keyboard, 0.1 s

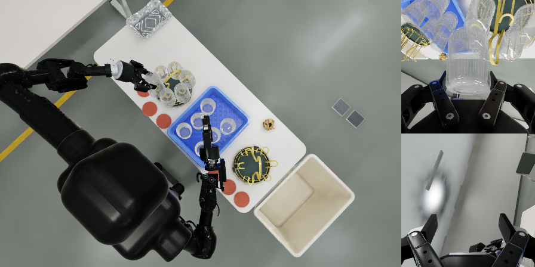R 22 960 193, -11 -31 95, 6 95 31, 87. L -200 1069 369, 69 72 -1, -30 30 91, 69. Camera 1388, 0 99 13, 100 0 0

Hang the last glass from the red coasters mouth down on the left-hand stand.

L> a7 f5 w3 i1 j1 x14
